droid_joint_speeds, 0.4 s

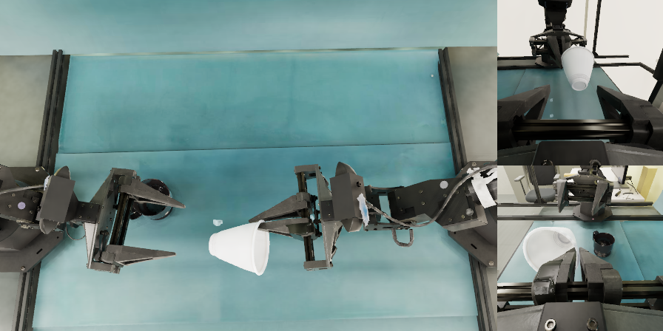R joints 8 -2 47 8 -33 -5, -46 0 197, -5 98 -21, 100 5 -2, 4. L joints -10 -21 73 -2 -50 1, -55 126 207, -15 -99 -4, -99 15 1, 67. Camera -163 6 855, 30 1 -95, -1 -100 -1

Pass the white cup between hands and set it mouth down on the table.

[0.01, 0.32, -0.03, -0.01, -0.76, -0.02, 0.98, 0.00, 0.22, -0.04, 0.10, -0.20, -0.04, 0.00]
